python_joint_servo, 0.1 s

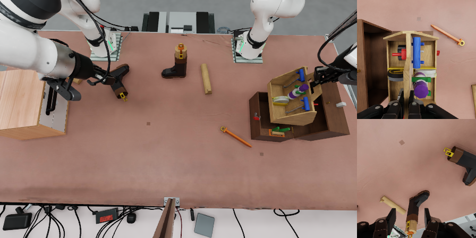R joints 3 11 18 -87 21 86 56, 490 -234 416, -33 32 -89, -60 -80 -6, 49. L joints -10 -11 14 -114 3 103 7, 497 568 401, 0 0 -100, -8 -100 0, 9. Camera 836 32 936, -32 -1 -95, -2 100 0
right.servo_j([0.052, 0.194, 0.320, -1.526, 0.367, 1.504, 0.978])
right.gripper.move(0.049)
left.servo_j([-0.176, -0.196, 0.241, -1.993, 0.054, 1.795, 0.121])
left.gripper.move(0.009)

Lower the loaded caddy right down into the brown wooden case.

right.gripper.move(0.050)
left.servo_j([-0.176, -0.193, 0.243, -2.013, 0.051, 1.817, 0.122])
left.gripper.move(0.000)
